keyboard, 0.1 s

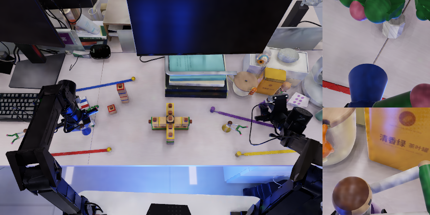R 433 898 428, -15 52 84, 99 1 17, 32. L -336 846 315, 2 100 -7, 90 1 44, 23. Camera 945, -2 90 43, 100 3 0

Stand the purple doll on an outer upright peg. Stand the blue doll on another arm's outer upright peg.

R> x12 L> d27 r5 q6 x13
